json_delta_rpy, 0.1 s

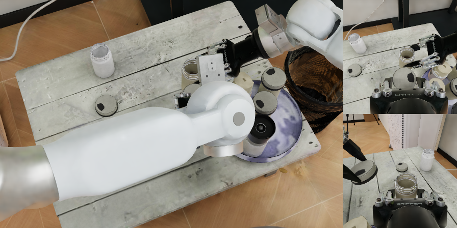R 598 -100 419, 25 78 -58, 95 -30 1, 51. L 513 -66 481, 56 -15 -81, -27 -96 0, 56. Camera 123 156 1265, 42 -18 -89, -39 -92 0

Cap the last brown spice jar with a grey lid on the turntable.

{"right": {"position": {"x": -1.6, "y": 1.8, "z": -0.1}, "rotation": {"roll": 0.3, "pitch": 0.0, "yaw": 0.6}, "grip": 0.10}, "left": {"position": {"x": -0.2, "y": -0.9, "z": 0.3}, "grip": 0.16}}
